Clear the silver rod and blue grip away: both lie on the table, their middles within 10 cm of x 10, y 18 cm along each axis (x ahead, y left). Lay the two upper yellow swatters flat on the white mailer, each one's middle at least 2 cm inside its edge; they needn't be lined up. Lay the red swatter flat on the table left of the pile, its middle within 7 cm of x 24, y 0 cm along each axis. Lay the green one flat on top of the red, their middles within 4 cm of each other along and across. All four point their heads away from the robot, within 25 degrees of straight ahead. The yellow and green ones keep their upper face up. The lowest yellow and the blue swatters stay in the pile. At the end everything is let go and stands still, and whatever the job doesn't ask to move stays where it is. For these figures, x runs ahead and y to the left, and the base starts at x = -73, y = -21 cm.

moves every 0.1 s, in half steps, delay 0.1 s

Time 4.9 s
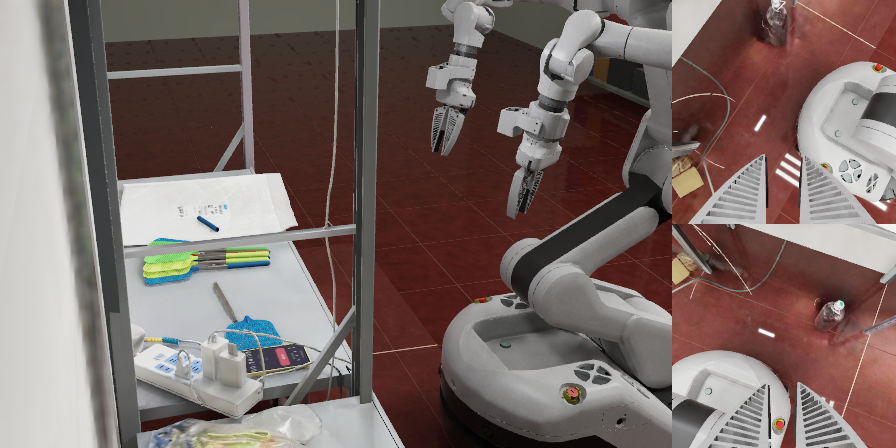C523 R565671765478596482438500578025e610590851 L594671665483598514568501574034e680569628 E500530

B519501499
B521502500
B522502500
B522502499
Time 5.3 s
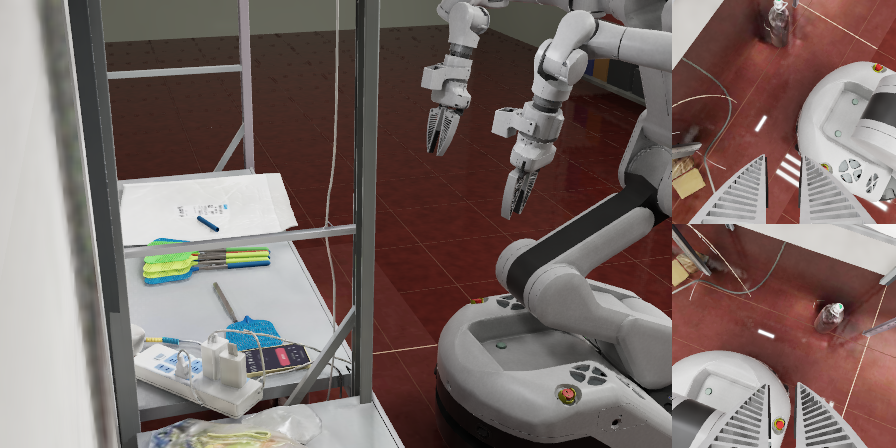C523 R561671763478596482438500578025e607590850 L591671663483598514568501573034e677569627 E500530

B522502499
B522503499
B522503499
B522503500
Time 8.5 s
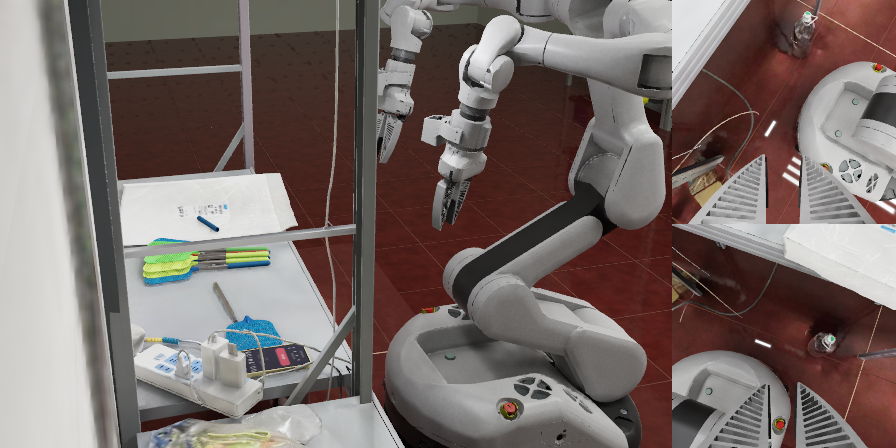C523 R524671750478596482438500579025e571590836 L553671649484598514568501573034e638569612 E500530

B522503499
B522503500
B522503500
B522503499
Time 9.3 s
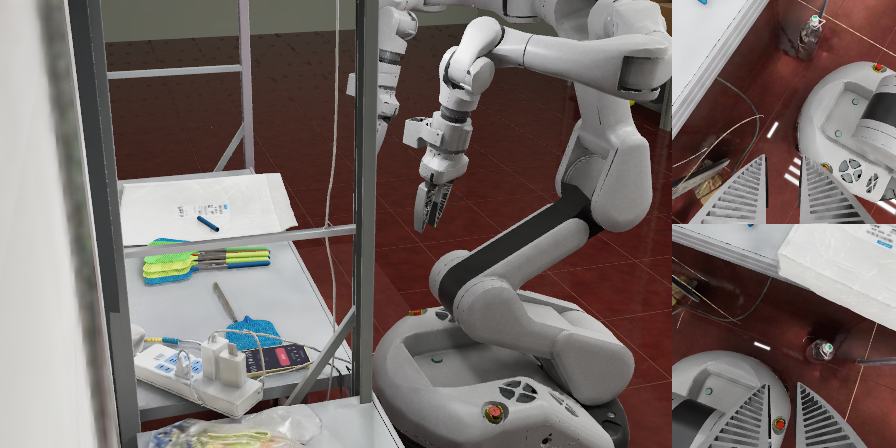C523 R515671746478596482439500579025e562590833 L543671646484598514569501573034e629569608 E500530

B522503500
B522503500
B522503499
B522503499
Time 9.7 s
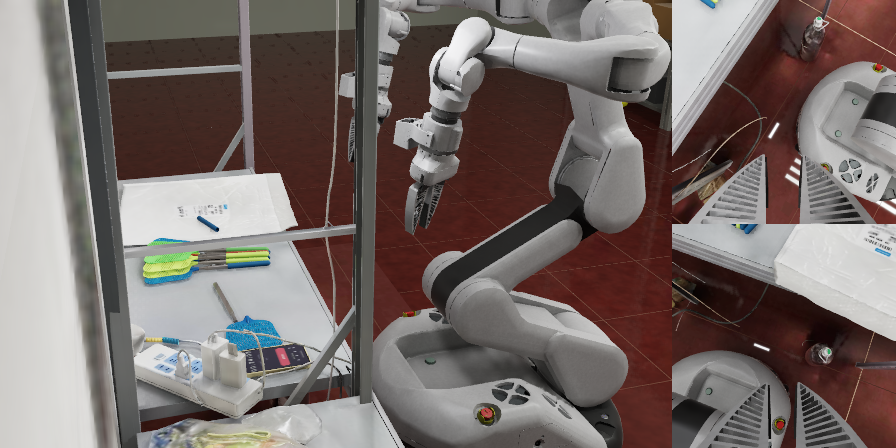C523 R510671744478596482439500579025e557590831 L538671644484598514569501573034e624569606 E500530

B522503499
B521503500
B521503499
B521503499
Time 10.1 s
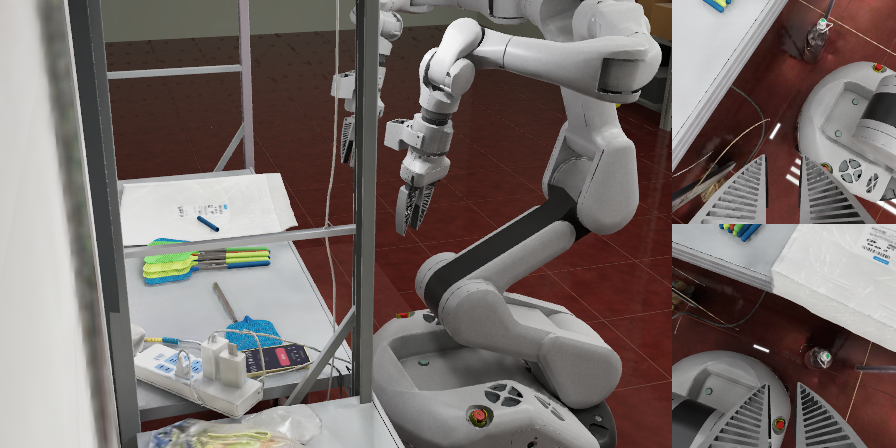C523 R505671743478596482439501579025e552590829 L534671642484598514569501573034e619569605 E500530

B522503500
B522503499
B522503499
B522502499
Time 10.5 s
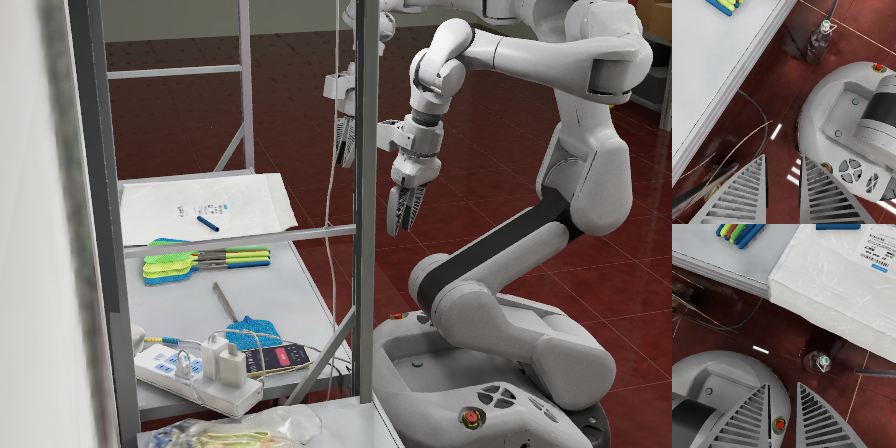C523 R501671741478596483439501579025e548590827 L529671640484598514569501573034e615569603 E500530

B522502499
B522502500
B522503500
B522503499
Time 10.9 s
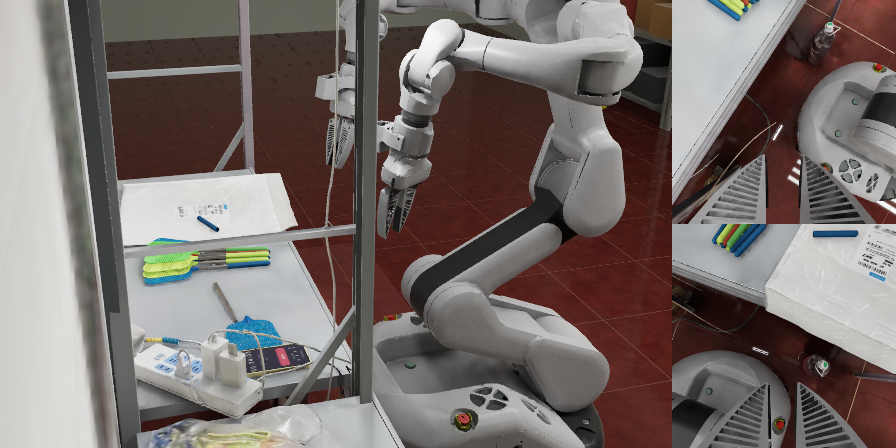C523 R496671739478596483439501579025e543590826 L524671639484598514569501573034e610569601 E500530

B522503499
B522503499
B522503499
B522503499
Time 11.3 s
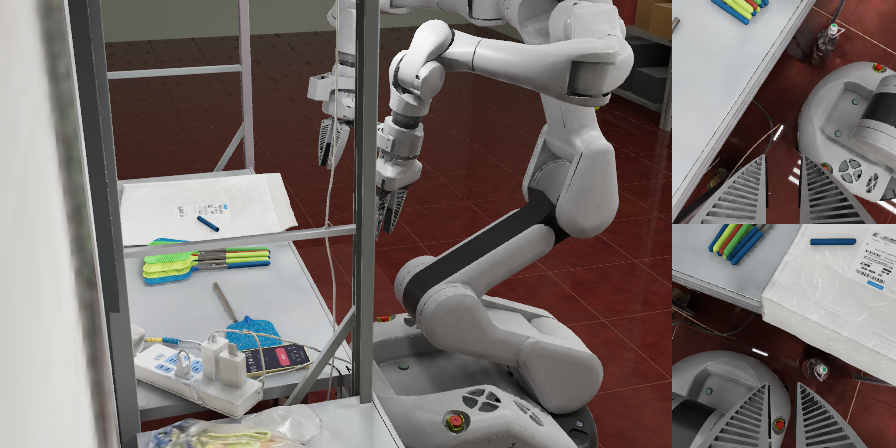C523 R491671738478596483439501579025e539590824 L519671637484598514569501572034e605569599 E500530

B522503499
B522503500
B522503500
B522503499
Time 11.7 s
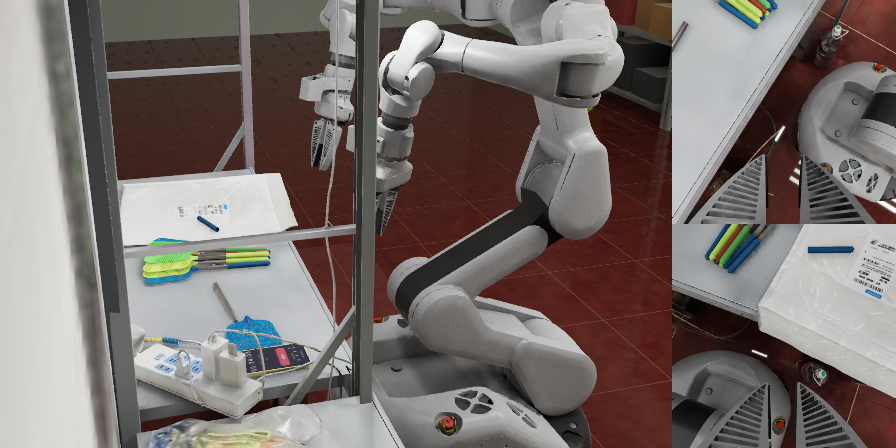C523 R487671736478596483439501579025e534590822 L515671635484598514569501572034e600569597 E500530

B522503499
B522502499
B522502500
B522502500
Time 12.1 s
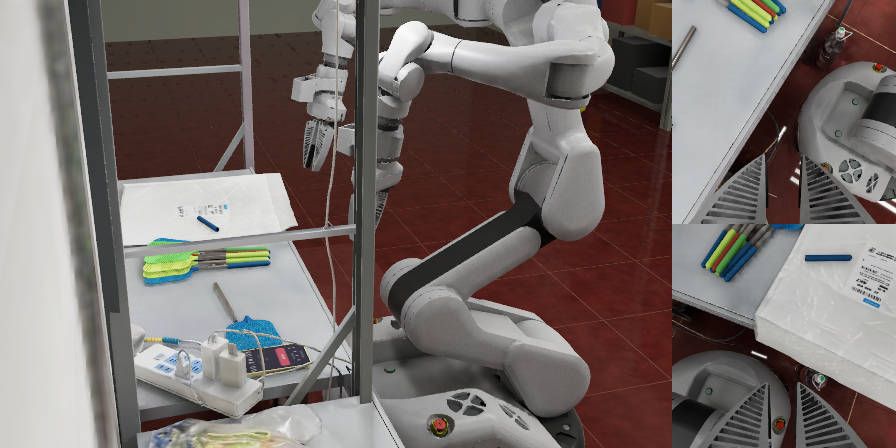C523 R482671734478596483439501579025e530590820 L510671634484598514569501572034e595569596 E500530

B522503499
B522503499
B522503499
B522503499
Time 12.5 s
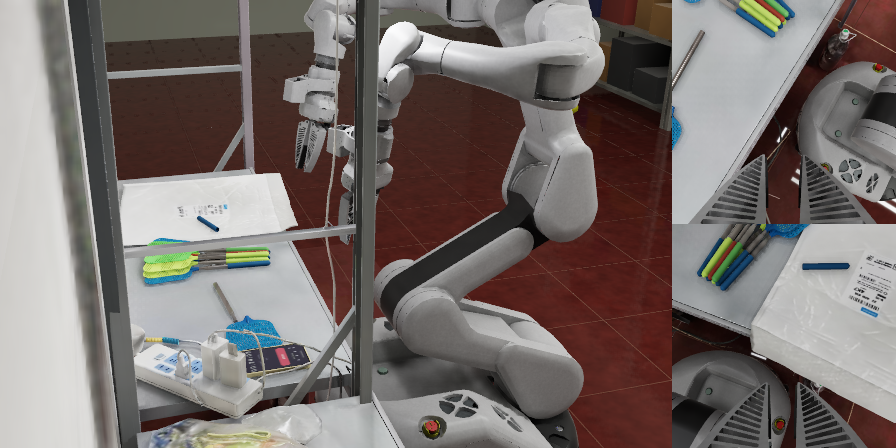C523 R477671732478596483439501579025e525590819 L505671632484598514569501572034e590569594 E500530

B522503500
B522503499
B521503499
B521503499
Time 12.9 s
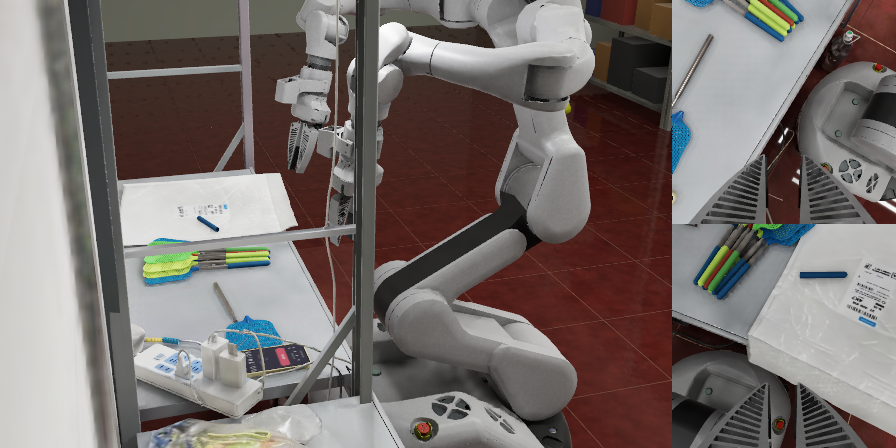C523 R473671731478596483439501579025e520590817 L500671630484598515569501572034e586569592 E500530

B521503500
B522503500
B522503500
B522503499
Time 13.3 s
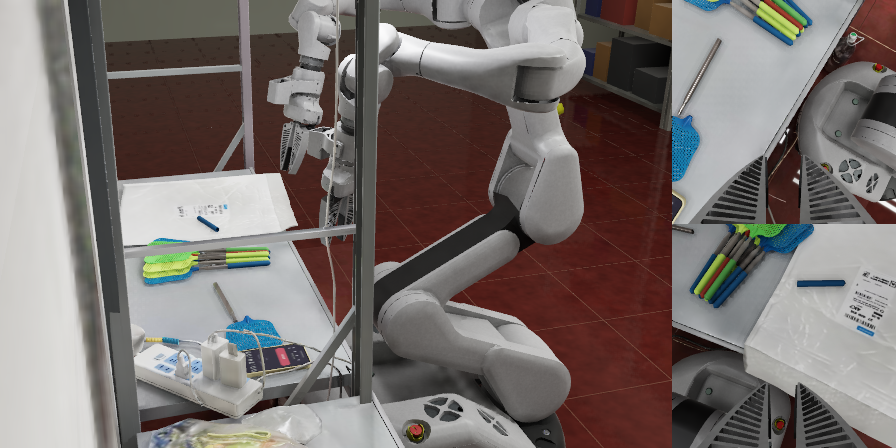C523 R469671729478596483439501580025e517590815 L496671629484598515569501572034e582569590 E500530

B522502499
B522502499
B522502499
B522503499
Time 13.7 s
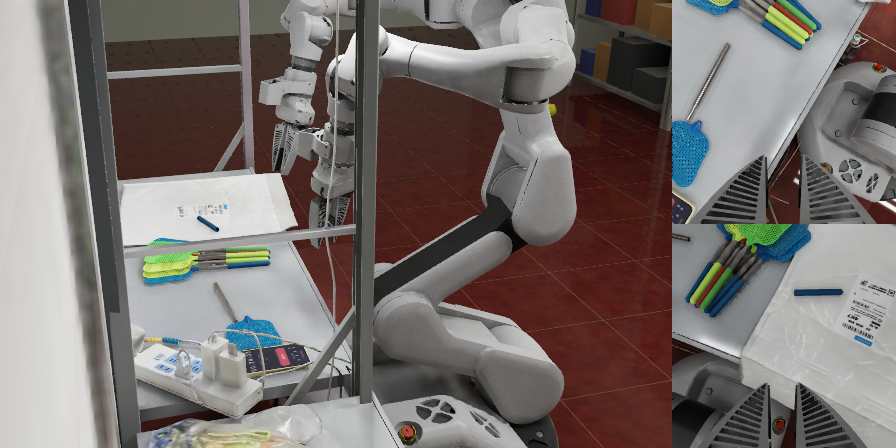C523 R464671727478596483439501580025e511590813 L491671627484598515569501572034e576569588 E500530

B522503499
B522503500
B522503500
B522503499
